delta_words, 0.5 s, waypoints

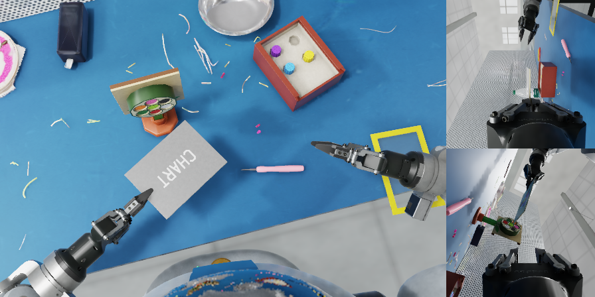R 178 870 246, -97 -16 20, 6 -90 -43, 30. L -133 870 157, 72 1 69, -1 100 -1, 3. Camera 1021, 0 96 27, 100 0 0

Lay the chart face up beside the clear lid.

R left 17 up 11 near 5 tipaway 4 ccw 7 tipright 3 open 1 L right 29 up 23 away 29 tipnear 18 cw 8 tipright 15 close 3
